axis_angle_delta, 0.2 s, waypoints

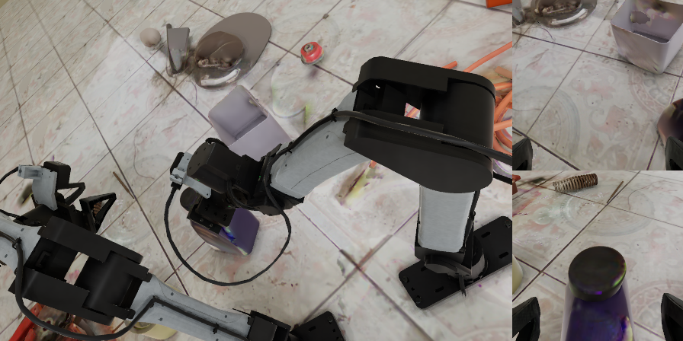R 275 165 189, 62 68 -39, 74 -68 0, 79. L 348 338 288, 66 -50 -57, -70 -68 -21, 84. Camera -225 -83 708, 67 18 -72, -29 -83 -48

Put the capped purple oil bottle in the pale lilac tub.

right position: 0.2 -0.1 0.6; rotation: 0.56 -0.53 -0.64 1.6; gripper: 7.8
left position: 0.2 -0.3 0.9; rotation: -0.70 -0.71 0.07 2.5; gripper: 8.4
